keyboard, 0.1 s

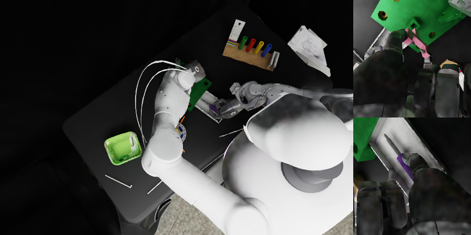R 173 1166 290, -62 66 42, 61 7 79, 28, tips -43 -78 195, -41 -115 196, -22 -78 94, -2 -80 88, 17 -86 79. L 58 1052 383, -21 97 16, 61 0 79, 55, tips -57 65 193, -58 134 194, -27 82 91, -7 83 86, 12 89 76. Camera 1208, -1 98 20, 100 1 0

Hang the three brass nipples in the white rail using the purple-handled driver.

R> f4 x1 L> x43
